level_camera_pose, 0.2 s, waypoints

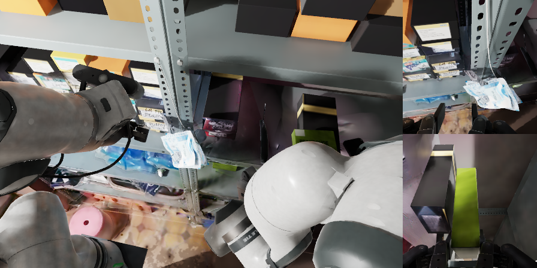R 303 717 310, 79 -4 61, -4 -100 -3, 37. L -155 500 318, 18 84 51, 94 0 -34, 41. Camera 1200, 0 86 51, 100 0 0
R576679327579496561496400497037 L461625330518584551594500466041

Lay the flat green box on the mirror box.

R584680334581498559498400499000 L461625330518584551594500466042
